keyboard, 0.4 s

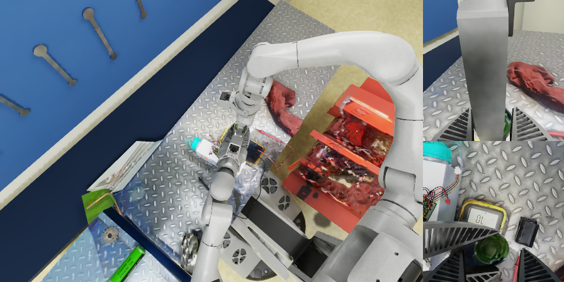R 115 985 362, 0 100 0, 32 0 95, 68. L 114 1015 355, 27 49 82, 95 0 -32, 48. Camera 1164, 0 96 29, 100 0 0

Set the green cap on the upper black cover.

R> f16 L> x11
